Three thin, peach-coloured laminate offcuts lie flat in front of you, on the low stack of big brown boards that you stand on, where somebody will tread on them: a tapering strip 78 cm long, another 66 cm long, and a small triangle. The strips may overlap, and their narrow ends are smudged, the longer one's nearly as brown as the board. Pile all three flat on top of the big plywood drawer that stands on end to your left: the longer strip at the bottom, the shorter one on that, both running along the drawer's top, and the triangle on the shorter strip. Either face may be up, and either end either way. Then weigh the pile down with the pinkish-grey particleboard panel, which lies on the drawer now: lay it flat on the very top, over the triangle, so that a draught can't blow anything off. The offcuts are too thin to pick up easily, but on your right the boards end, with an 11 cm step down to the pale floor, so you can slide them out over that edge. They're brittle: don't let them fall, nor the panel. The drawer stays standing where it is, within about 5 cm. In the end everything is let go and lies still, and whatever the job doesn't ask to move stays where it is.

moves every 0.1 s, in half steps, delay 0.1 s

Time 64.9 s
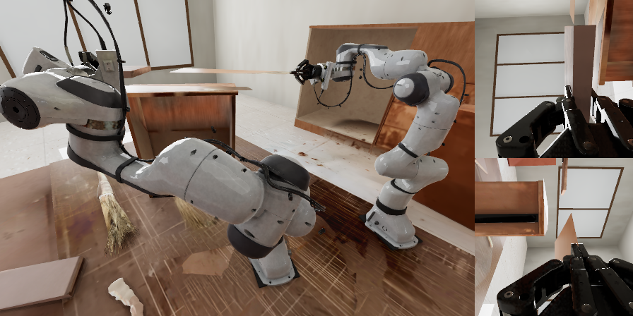C531 R568538543406497466504400499004e674538454 L399522421487500599500600500021e514572331

R457500470498494500497
R436502457498490500497
R457500476
R467498483500496500497
R459498472500494500497
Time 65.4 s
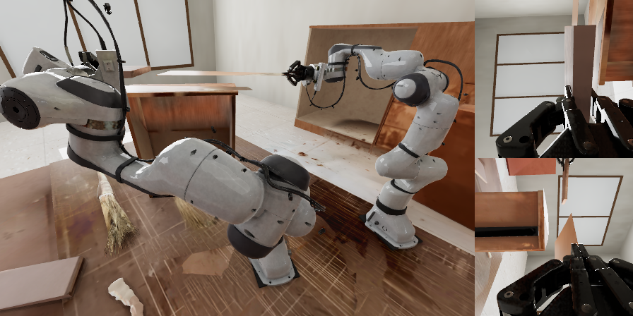C531 R558538536408497461504400500004e673538454 L399522421487500599500600500021e514572331

R436500457500490500497
R457500476
R465500483500494500497
R457500472500492500497
R436500457500490500497
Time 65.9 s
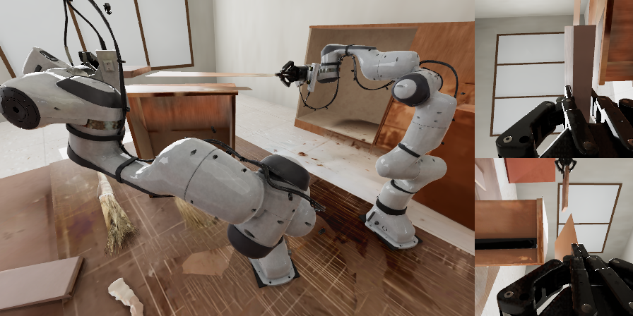C531 R546538528410496456504400500004e671539456 L399522421487500599500600500021e514572331

R459500476
R467498481500496500497
R457500472500492500497
R436500457500490498497
R457500478
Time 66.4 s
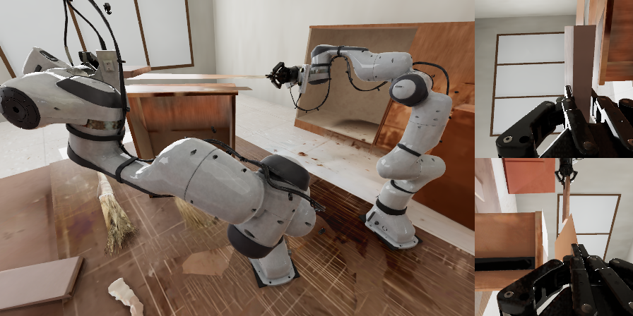C531 R533539518413496450504400500004e668540459 L399522421487500599500600500021e514572331

R467502483500496500497
R465506479500494500497
R455510472500492500497
R471514485
R486518493
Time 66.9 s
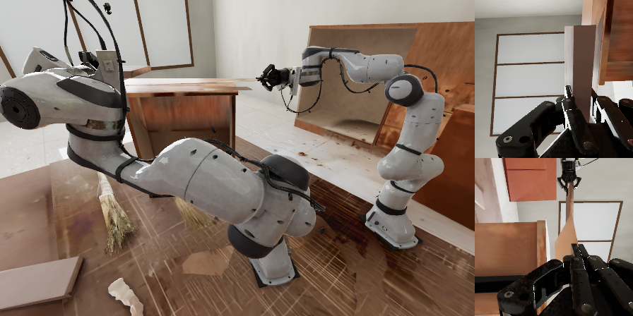C531 R522541511416497446503400501004e665542463 L399522421487500599500600500021e514572331

R488522494500498500497
R490510496
R498510502
R502510504
R502514500
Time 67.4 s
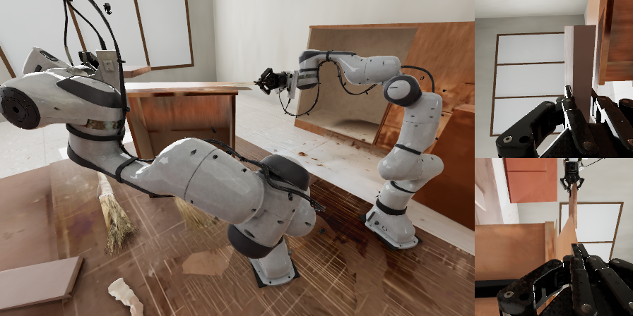C531 R520545510416497446503400501004e664543465 L399522421487500599500600500021e514572331

R500514500
R502508500
R502508502
R502510500
R502508500
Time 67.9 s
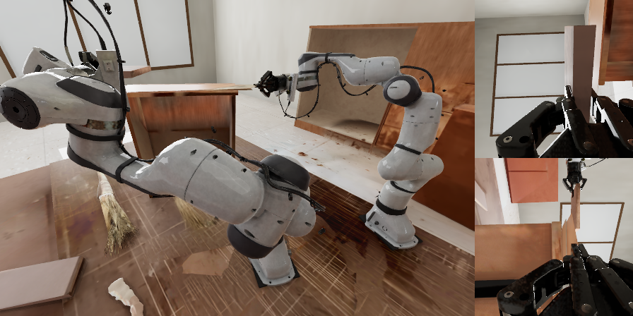C531 R520548510416497445503400501004e664543465 L399522421487500599500600500021e514572331

hold
hold
hold
hold
hold
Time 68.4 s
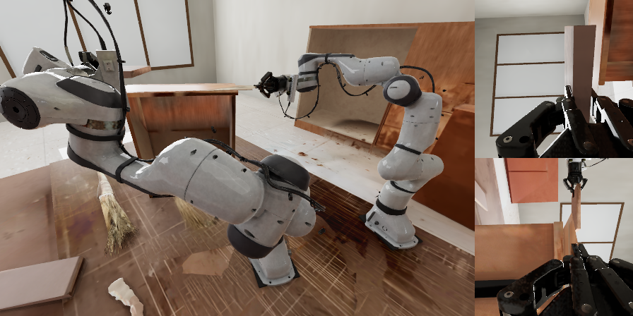C531 R521549510416497445504400501004e664543465 L399522421487500599500600500021e514572331

hold
R498500500500500500533
R500500500500500500533
R500500502500500500530
R500502502502500500521
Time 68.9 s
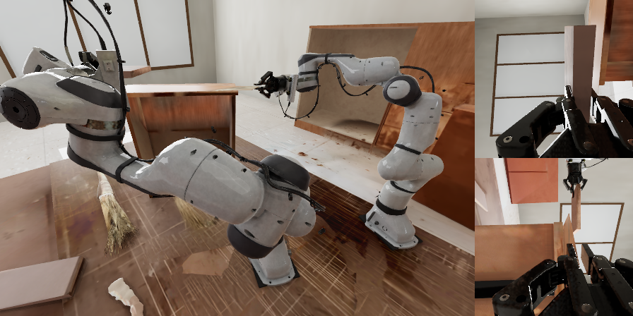C531 R520549510416496445504400501019e664543465 L399522421487500599500600500021e514572331

R500502500500500500512
hold
R508500506
R516502511
R537502523
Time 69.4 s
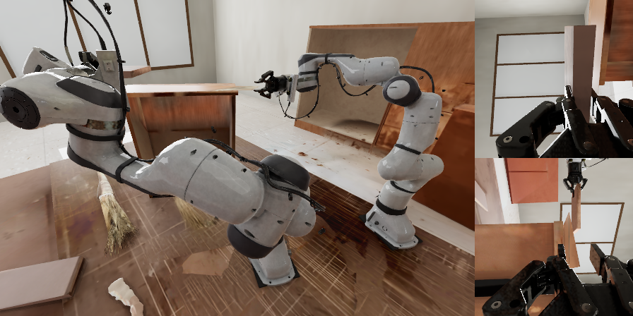C531 R521549511416496445504400501036e664543465 L399522421487500599500600500021e514572331

R553504530
R559520530506498496500
R553538524508496494500
R530530513506496496500
R518538505506494496500
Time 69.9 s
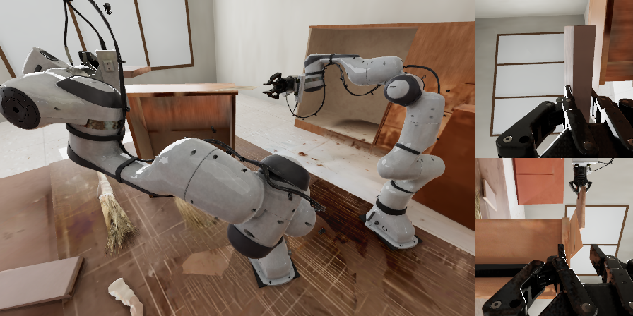C531 R534554519417500444501400498036e667543466 L399522421487500599500600500021e514572331

R514558501510494492500
R516568503510494490500
R516566501512494492506
R512566496514492491506
R512572496512492490500
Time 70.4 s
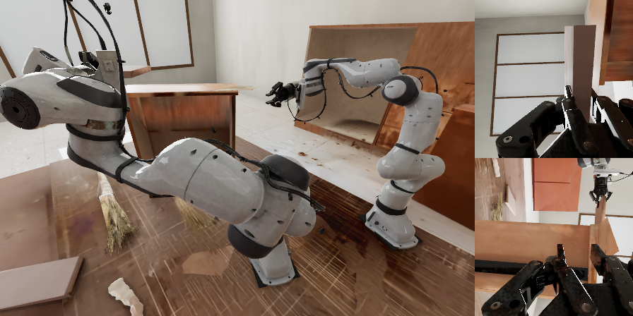C531 R537569518421511440495401488040e667544468 L399522421487500599500600500021e514572331

R508546500508494494500
R508548500508494494500
R510558498512494492500
R512574498512492492500
R508550500508496494500
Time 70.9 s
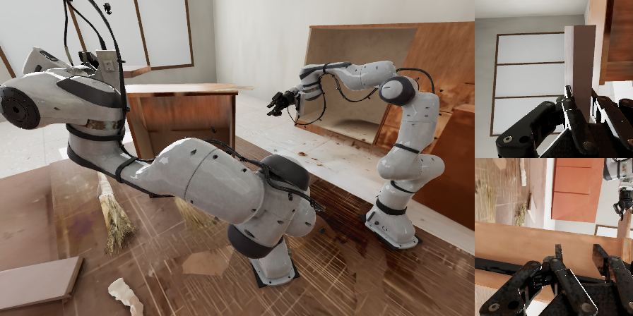C531 R540584518426522437489403478042e667545471 L399522421487500599500600500021e514572331

R506546498510496494505
R506556496514494493505
R506576494514494491500
R504548500508496494500
R500544494512498494500
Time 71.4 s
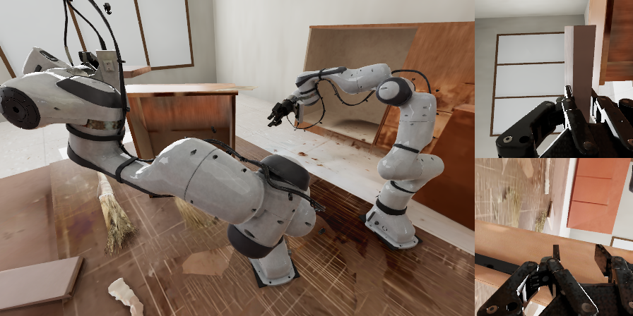C531 R542599517431533436485406469047e665547473 L399522421487500599500600500021e514572331

R496556490518498493500
R491576484520498489500
R494546490512500494500
R492538492512502494500
R491552486518502493500
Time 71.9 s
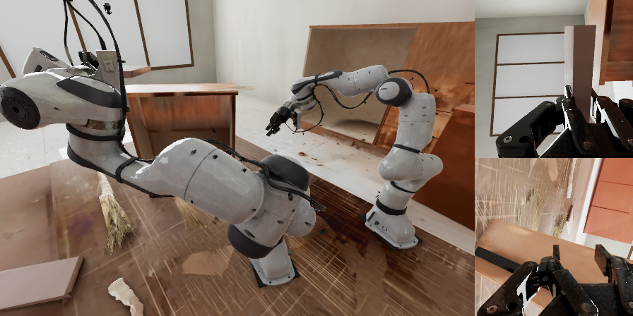C531 R540612514434545439480412457047e663547472 L399522421487500599500600500021e514572331

R481572475522502489500
R485544483514502493500
R490540490514502493500
R490552490518500491500
R479572475522500489500
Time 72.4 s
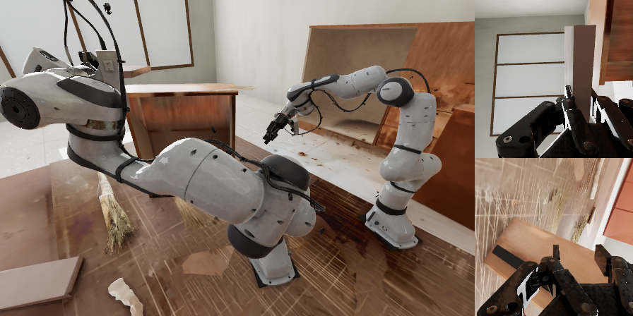C531 R537626510438558448473421444047e661546469 L399522421487500599500600500021e514572331

R485544481514502493500
R490542492512502492500
R490552492514500491500
R479570477519500487500
R483548483514500491500
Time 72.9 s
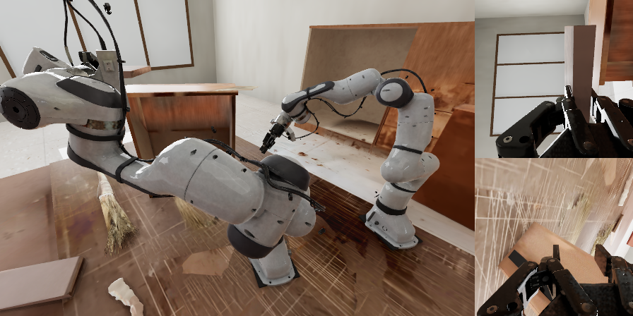C531 R532640505443571457467433433047e657546468 L399522421487500599500600500021e514572331

R488542492512500490500
R490552492514500489500
R481572479519500485500
R485546485514500491500
R488540494512500490500
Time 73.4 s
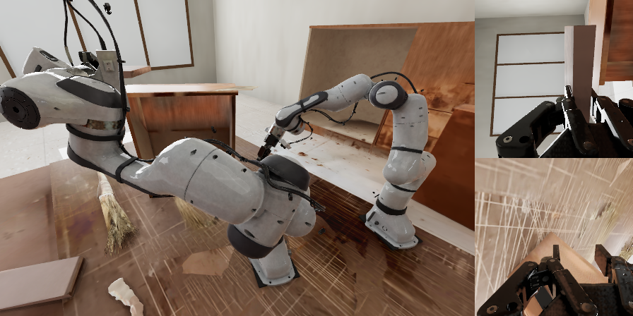C531 R527655499451581467462446425047e651549468 L399522421487500599500600500021e514572331

R490550494513500486500
R479572479517500483500
R481546485512500490500
R490540494512498490500
R494548492515498487500
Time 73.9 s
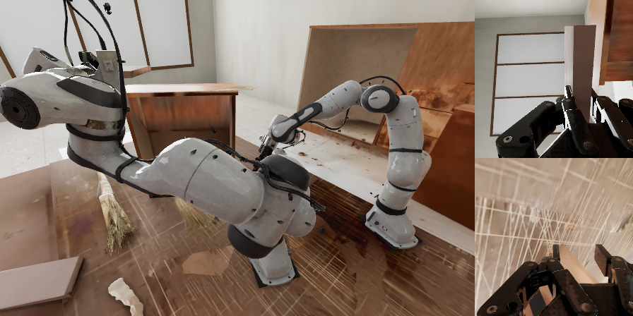C531 R524667496460589476458459419047e643553468 L399522421487500599500600500021e514572331

R483568475517498483500
R491564468519496485500
R513554470519496485500
R519540473516496489500
R525532463516494491500
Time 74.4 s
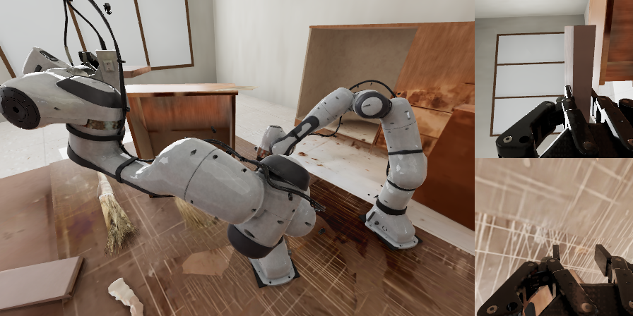C531 R524683488473596488457477413047e634557464 L399522421487500599500600500021e514572331

R538528461514494491500
R548528456516494489500
R527514475510496494500
R525514475508496494500
R537518471506492490500
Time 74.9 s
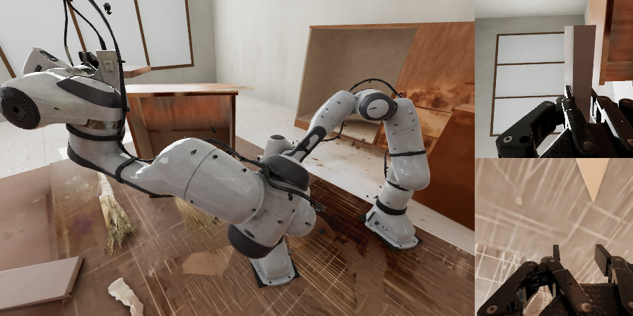C531 R531690477482598497461490408047e633555456 L399522421487500599500600500021e514572331

R548524454508492488500
R529512467506496494500
R525510481506496494500
R525512485504494494500
R523512477502496494500
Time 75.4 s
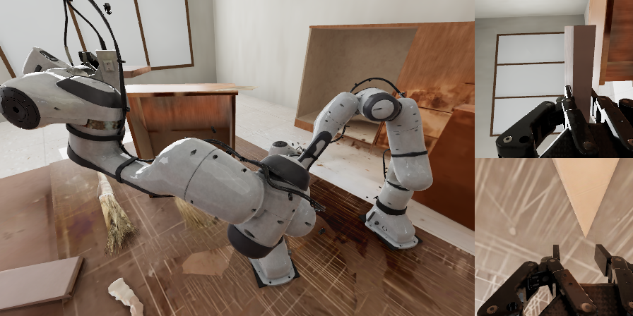C531 R540695469489599500467497406047e633554452 L399522421487500599500600500021e514572331

R517506483502498496500
R516504493502498496500
R514504493502498496500
R508500496
R506500496
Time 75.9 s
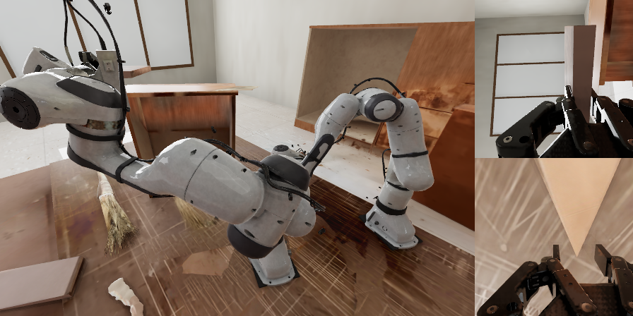C531 R544697464493600501469499405047e632553450 L399522421487500599500600500021e514572331

R508502494502498498500
R512504492
R510502492502498496500
R508500498
R504498502
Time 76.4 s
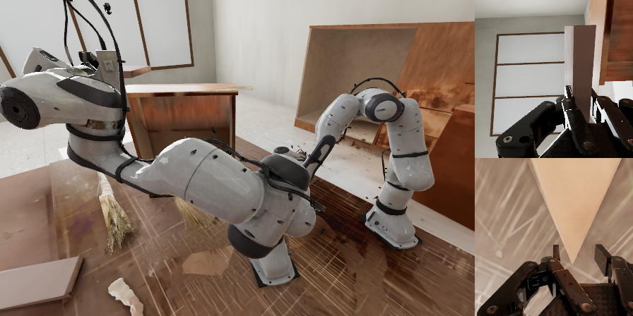C531 R545698462495600501471500404047e632553449 L399522421487500599500600500021e514572331

R502498504
R502498504
hold
hold
hold
hold
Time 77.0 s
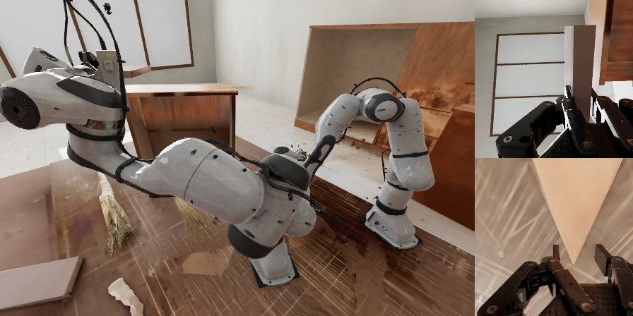C531 R546698462495600502471501404047e632553449 L399522421487500599500600500021e514572331

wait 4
R500504500
R498508502
R496512502
R494516504
R494514502
R496512502500498502500
R496510502
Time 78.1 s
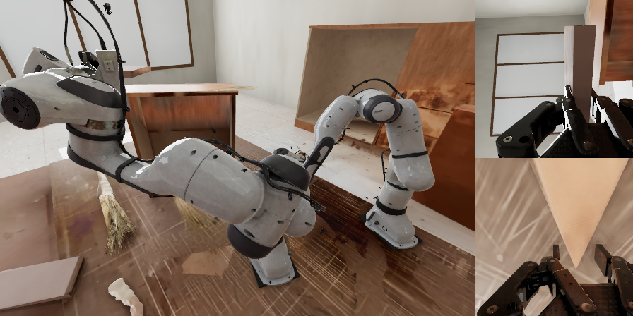C531 R546700463495600502471501404047e631554450 L399522421487500599500600500021e514572331

R496510502
R496508502
R496506502
R498506500
R496508500
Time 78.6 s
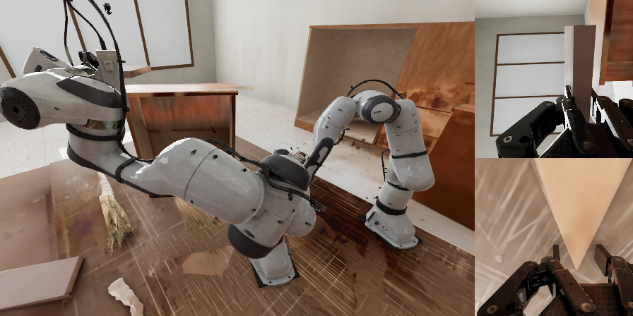C531 R546702463495600502472501404047e630555450 L399522421487500599500600500021e514572331

R496506500
R496504502
R496504502
R498504500
hold
hold
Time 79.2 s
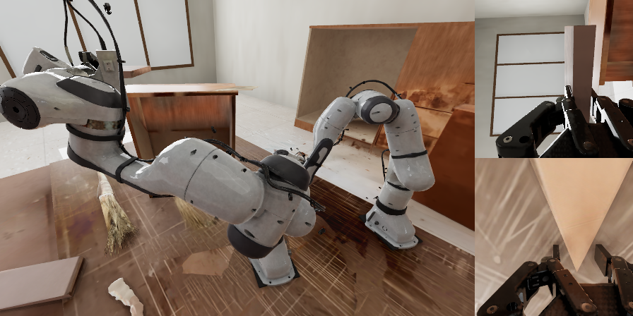C531 R545702463495600502472501404047e630556450 L399522421487500599500600500021e514572331

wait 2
R500504500
hold
R500504500
R500506500
R500506500
R500506500
R500506500
R500506500
R500506500
R500506500
R500506500
R500506500
R500506500
R500506500
R500506500
R500506500
R500506500
R500506500
R500502500
R500498500
R500498500498500500483
R500498500498500498483
R500498498500500498467
R500500500500500500477
R500500500500500500484
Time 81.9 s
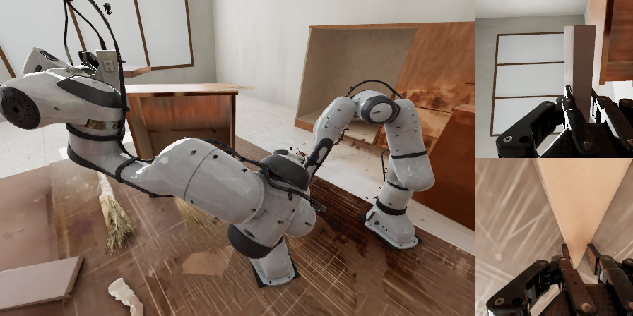C531 R545702463494600502472501404027e630556450 L399522421487500599500600500021e514572331

R500500502500500500484
R502500500500500500484
hold
R506496508
R511492516
R527486537
R536480551
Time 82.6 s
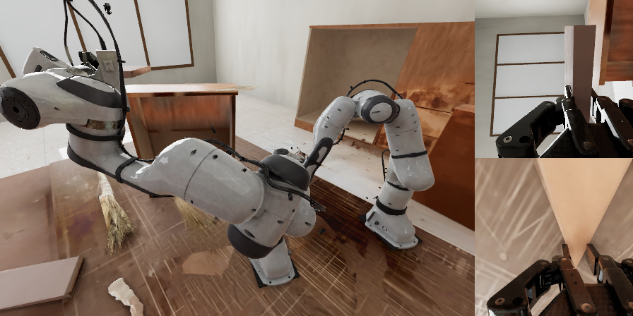C531 R546701466494600502472501404023e631555451 L399522421487500599500600500021e514572331

R544484558500502500491
R538486556
R534490547
R500500500
R500500500
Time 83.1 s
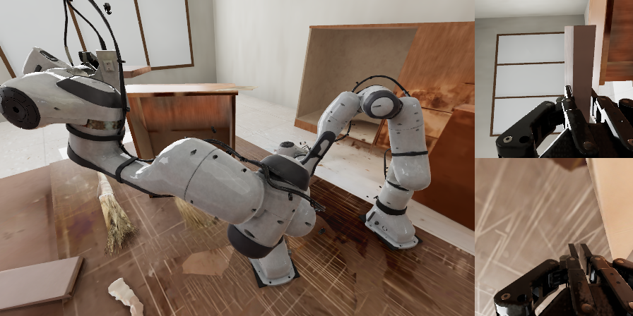C531 R555699480494600503472501404011e636552455 L399522421487500599500600500021e514572331

R498500496
R509494520
R504494504
R498494490
R500494496
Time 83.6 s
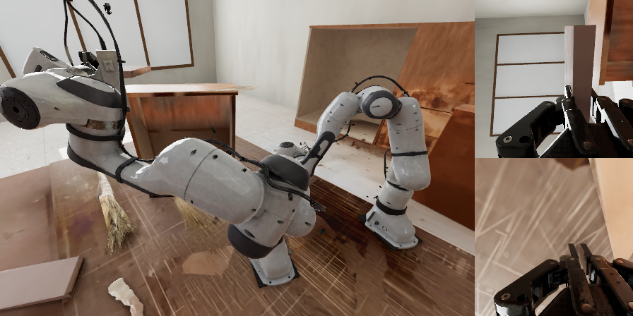C531 R555700479494600503472501404011e636552456 L399522421487500599500600500021e514572331

R502494502
R502496500
hold
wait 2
R496500492500500500505
R493500486500500500505
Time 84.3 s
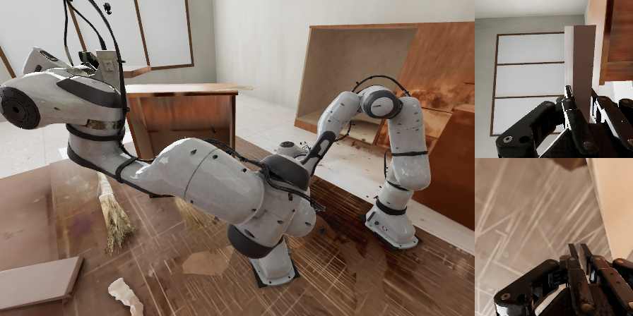C531 R555699479494600503472501404012e636552455 L399522421487500599500600500021e514572331

R483498469500502498517
R477498465500504498514
R481498471500502498510
R487502481500500500515
R489502486500502500513
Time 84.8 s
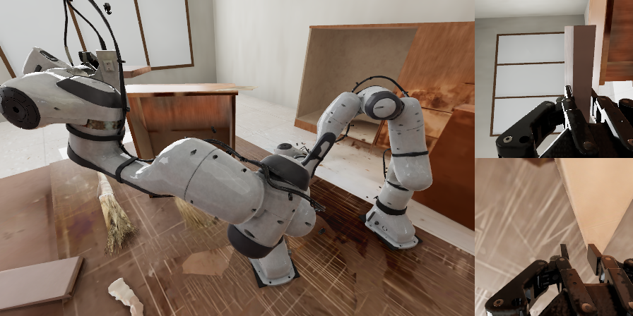C531 R551698472495600502470501404030e635552452 L399522421487500599500600500021e514572331

R485502481500502500514
R489502484500500500507
R490502490
R494502494
R492502490500502500505
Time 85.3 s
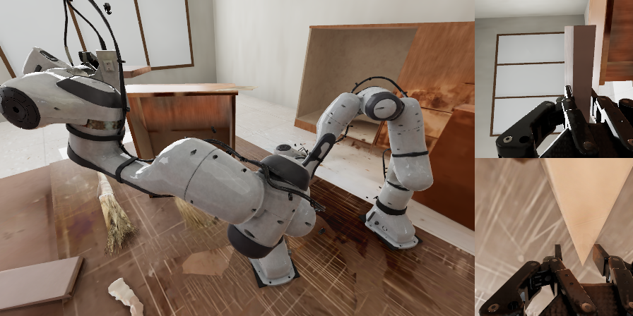C531 R549698468495600502470500405043e634553451 L399522421487500599500600500021e514572331

R490502490500502498505
R490502490
R494502496
hold
hold
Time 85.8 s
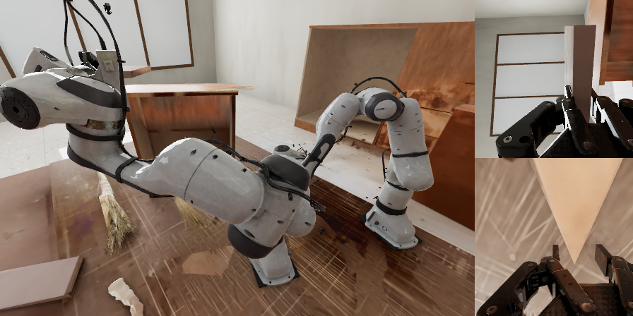C531 R548698466496600502469500405048e633553451 L399522421487500599500600500021e514572331

hold
hold
R498504500e498502500
R496508498e494504502
R496510498e492506502
R496506498e496504500
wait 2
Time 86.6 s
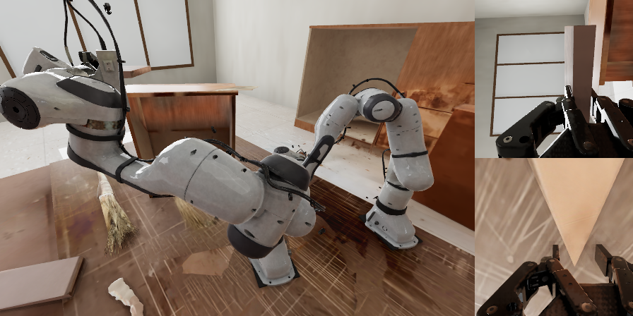C531 R547700466496600502469500405048e632554451 L399522421487500599500600500021e514572331

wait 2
R500502500
R500504500
R500510500
R500512500
R498512500
R498508500
R498506500
